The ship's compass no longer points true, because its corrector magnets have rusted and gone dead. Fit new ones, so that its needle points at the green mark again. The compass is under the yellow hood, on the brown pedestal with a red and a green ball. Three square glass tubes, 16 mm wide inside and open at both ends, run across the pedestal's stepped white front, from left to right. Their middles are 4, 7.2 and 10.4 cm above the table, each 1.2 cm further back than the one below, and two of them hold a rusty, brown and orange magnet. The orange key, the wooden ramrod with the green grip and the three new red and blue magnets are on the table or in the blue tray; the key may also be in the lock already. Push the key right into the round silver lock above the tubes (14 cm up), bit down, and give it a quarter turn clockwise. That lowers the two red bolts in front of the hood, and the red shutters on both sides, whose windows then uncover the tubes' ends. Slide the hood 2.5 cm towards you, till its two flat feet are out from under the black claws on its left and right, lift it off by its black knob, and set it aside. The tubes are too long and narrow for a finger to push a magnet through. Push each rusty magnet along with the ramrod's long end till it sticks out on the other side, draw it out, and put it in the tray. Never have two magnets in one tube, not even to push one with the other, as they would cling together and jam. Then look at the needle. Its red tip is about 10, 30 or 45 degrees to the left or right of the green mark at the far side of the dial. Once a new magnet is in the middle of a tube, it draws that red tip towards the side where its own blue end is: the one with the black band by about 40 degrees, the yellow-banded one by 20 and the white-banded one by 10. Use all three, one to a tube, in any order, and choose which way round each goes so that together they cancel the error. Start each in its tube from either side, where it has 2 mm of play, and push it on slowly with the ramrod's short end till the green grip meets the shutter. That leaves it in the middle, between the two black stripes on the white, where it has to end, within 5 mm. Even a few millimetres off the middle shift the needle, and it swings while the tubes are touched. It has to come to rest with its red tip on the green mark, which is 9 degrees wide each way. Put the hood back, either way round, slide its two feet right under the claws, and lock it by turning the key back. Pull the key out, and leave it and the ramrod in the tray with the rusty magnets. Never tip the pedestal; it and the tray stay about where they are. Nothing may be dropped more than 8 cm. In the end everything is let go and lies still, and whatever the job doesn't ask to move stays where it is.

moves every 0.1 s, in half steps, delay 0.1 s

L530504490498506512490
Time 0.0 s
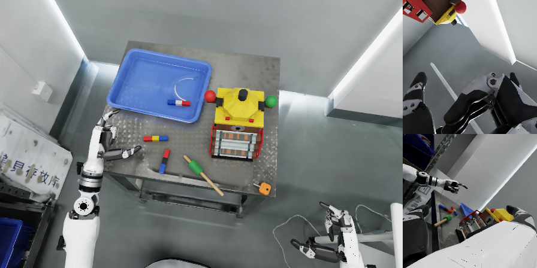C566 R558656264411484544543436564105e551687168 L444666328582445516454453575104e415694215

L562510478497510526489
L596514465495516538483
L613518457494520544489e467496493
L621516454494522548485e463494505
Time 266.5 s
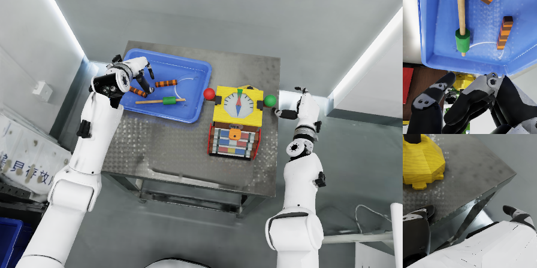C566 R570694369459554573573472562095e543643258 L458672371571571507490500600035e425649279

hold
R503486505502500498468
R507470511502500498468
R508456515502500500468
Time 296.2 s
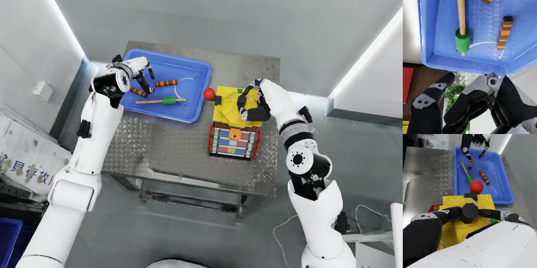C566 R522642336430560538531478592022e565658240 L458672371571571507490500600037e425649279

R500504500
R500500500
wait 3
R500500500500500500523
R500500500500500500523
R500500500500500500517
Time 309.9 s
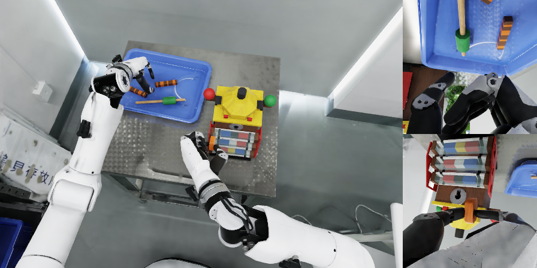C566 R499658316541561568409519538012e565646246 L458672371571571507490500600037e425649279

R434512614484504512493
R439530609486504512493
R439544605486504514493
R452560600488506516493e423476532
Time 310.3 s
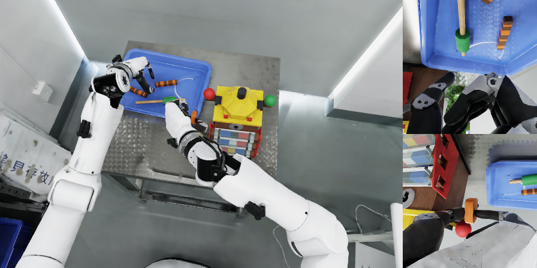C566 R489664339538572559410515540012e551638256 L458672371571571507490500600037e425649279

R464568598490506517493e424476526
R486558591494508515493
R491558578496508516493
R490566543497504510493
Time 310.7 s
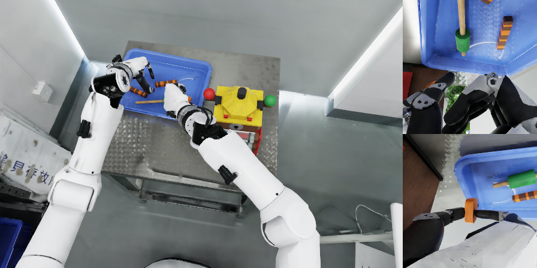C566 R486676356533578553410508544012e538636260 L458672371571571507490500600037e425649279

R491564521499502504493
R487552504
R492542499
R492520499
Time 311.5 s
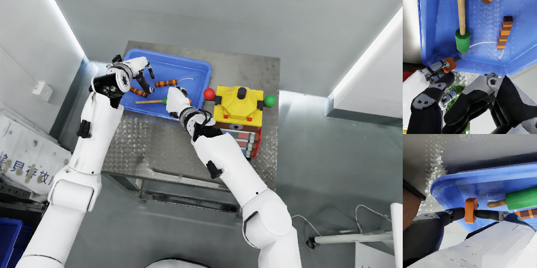C566 R485689360531579552411506545012e530640260 L458672371571571507490500600037e425649279

hold
hold
R498500500500500502522
R498500500500500502522
R500500500500500500512
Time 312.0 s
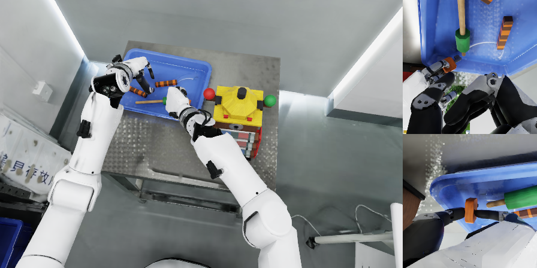C566 R485689360531579552411505545020e530640260 L458672371571571507490500600037e425649279

hold
hold
hold
hold
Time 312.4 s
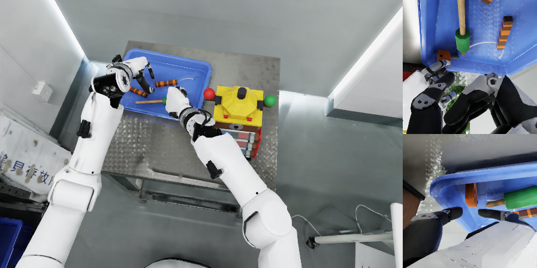C566 R485689360531579552411505545021e531639261 L458672371571571507490500600037e425649279

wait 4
R500470498
R500438498
R501438480
R501460460
R503482448
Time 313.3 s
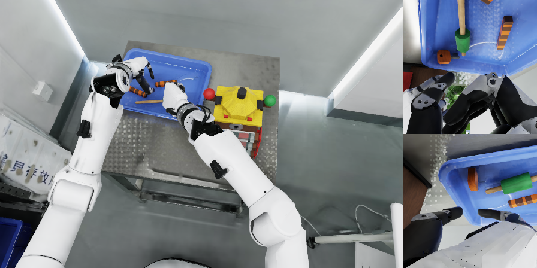C566 R484679356531579553411506545021e536638260 L458672371571571507490500600037e425649279

R507486446
R507490416e567518479
R507494388e577528470
R515496377
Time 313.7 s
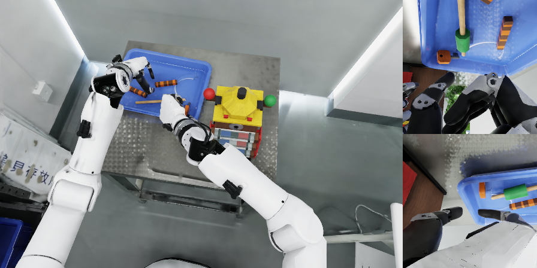C566 R484676339531579553411506545021e548642256 L458672371571571507490500600037e425649279

R521494376
R531488387
R542484401
R534488426
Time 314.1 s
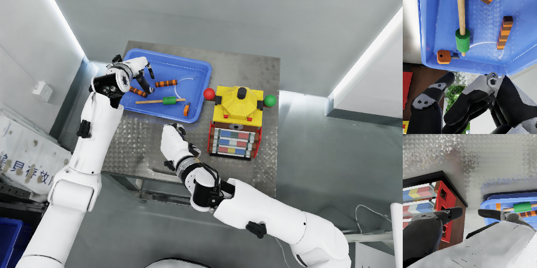C566 R487673318531579553411505545021e559646251 L458672371571571507490500600037e425649279

R520496442
R508498471
R503500490
hold
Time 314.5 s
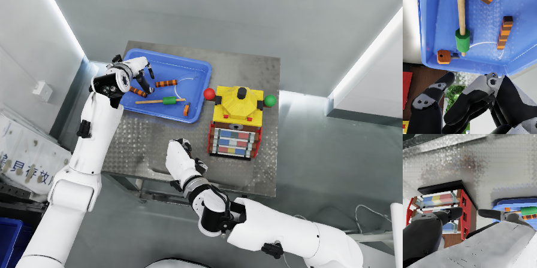C566 R490672309531579553411506545021e564647247 L458672371571571507490500600037e425649279

hold
hold
hold
hold
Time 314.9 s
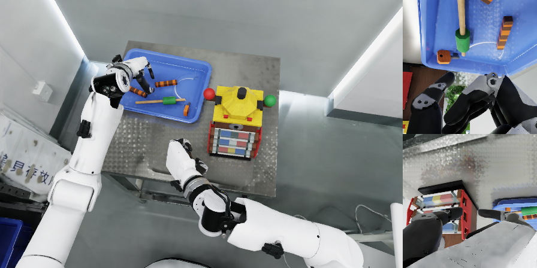C566 R491672309531579552411506545021e564647247 L458672371571571507490500600037e425649279

hold
hold
hold
hold
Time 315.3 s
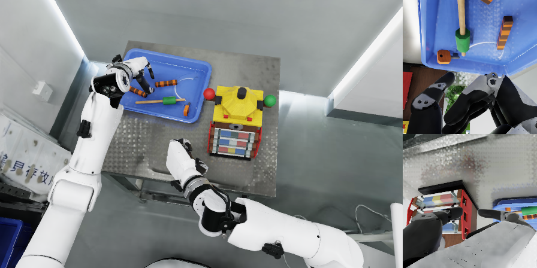C566 R491672309531579552411505545021e564647247 L458672371571571507490500600037e425649279

hold
hold
hold
hold
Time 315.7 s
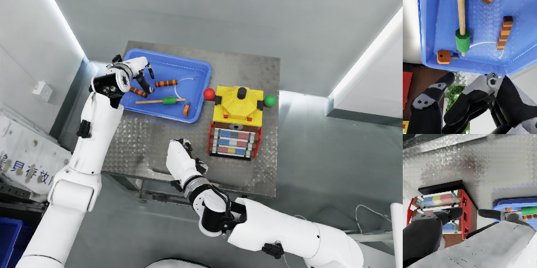C566 R491672309531579552411505545021e564647247 L458672371571571507490500600037e425649279

done
